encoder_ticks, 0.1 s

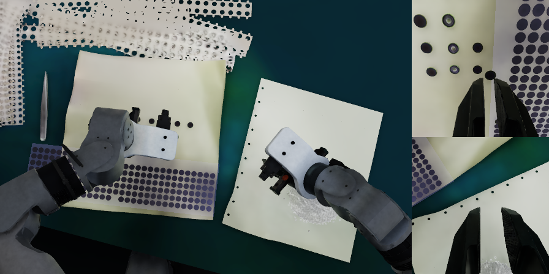R joints -26 -62 13 -35 64 67 8, 252 -110 86, 41 50 -77, 77 -64 -1, 18. L joints -71 53 -73 -8 1 50 -73, 273 127 34, -1 -2 -100, -99 12 1, 8. Camera 149 -1 864, 17 0 -98, 0 -100 0
1754,1344,2191,1651,2776,2811,2144,18,1237,2650,1217,1963,2055,2622,1221,8

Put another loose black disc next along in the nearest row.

1754,1344,2191,1651,2776,2811,2144,19,1204,2511,1188,2023,2075,2717,1223,1
